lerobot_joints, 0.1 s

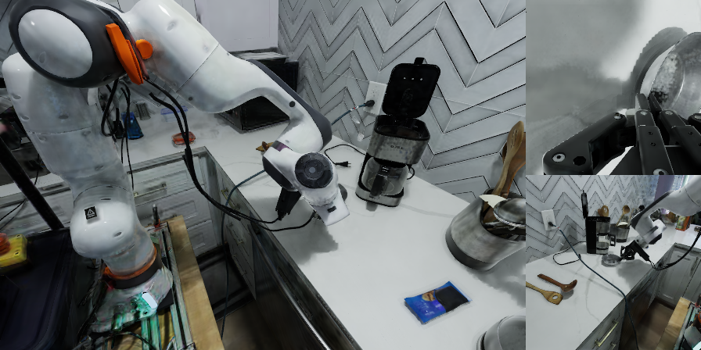R joints 3 2 -19 -136 71 146 -23, 563 -88 25, 51 39 -77, 61 46 64, 5. Camera 152 -484 515, 36 73 -57, 89 -45 -2
{"j1.pos": 2.6, "j2.pos": 2.5, "j3.pos": -18.7, "j4.pos": -136.5, "j5.pos": 71.1, "j6.pos": 146.3, "j7.pos": -22.8, "grip.pos": 6}

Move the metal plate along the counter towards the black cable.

{"j1.pos": 3.2, "j2.pos": -0.1, "j3.pos": -18.6, "j4.pos": -136.8, "j5.pos": 67.2, "j6.pos": 146.0, "j7.pos": -18.9, "grip.pos": 0}
